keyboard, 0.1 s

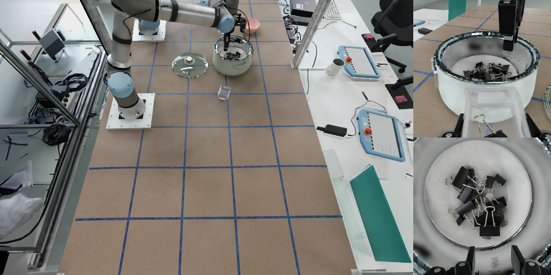R 111 862 1104, -4 100 2, -7 2 -100, 44. L 98 867 1309, 27 46 -85, -95 0 -30, 64. Camera 1015, 0 88 48, 100 0 0

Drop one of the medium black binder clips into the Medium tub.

R> d1 f5 L> x40
